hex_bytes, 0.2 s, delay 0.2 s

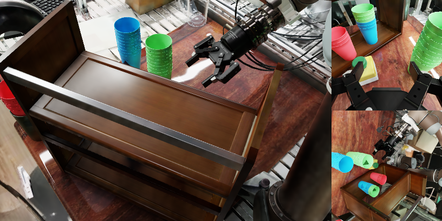R 84 581 558, -79 47 -39, -42 6 91, 87. Camera 723, 1 80 60, 100 -1 0

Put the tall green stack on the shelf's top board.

80A8868057A181384D002
